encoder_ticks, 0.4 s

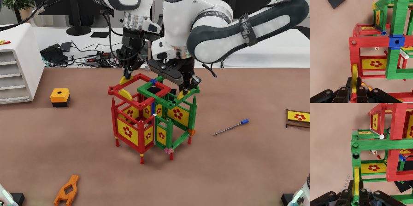R joints 73 -9 -9 -127 -19 116 -64, 272 -108 310, 24 -13 -96, 68 73 7, 9. L joints -21 20 -34 -91 9 92 -13, 370 97 311, -19 18 -97, -68 -74 -1, 8. Camera -502 0 817, 81 -1 -59, 0 -100 1
2875,1944,1951,606,1836,3370,1323,9,1807,2276,1658,1016,2150,3091,1903,8

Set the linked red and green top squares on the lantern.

2877,1949,1946,591,1831,3391,1330,0,1808,2278,1659,997,2150,3111,1900,0
